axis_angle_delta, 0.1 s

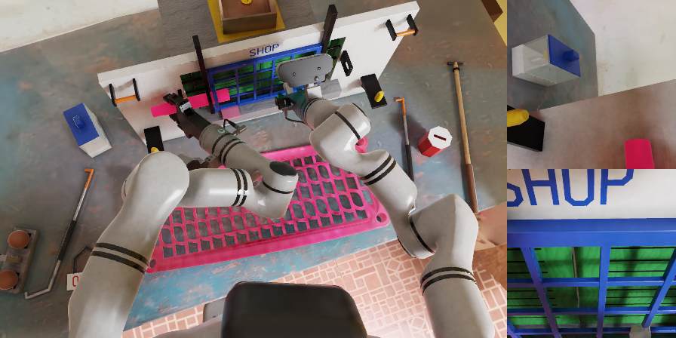R 542 -44 178, 59 18 -79, 29 -96 0, 41. L 475 209 230, 62 67 -41, 44 13 89, 42. Camera 117 27 992, 29 1 -96, 3 -100 0

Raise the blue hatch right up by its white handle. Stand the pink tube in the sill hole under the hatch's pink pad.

right position: 0.3 -0.1 -0.4; rotation: -0.71 -0.06 -0.70 0.1; gripper: 4.0
left position: 0.2 0.6 -0.2; rotation: 0.19 -0.47 0.86 0.6; gripper: 4.2
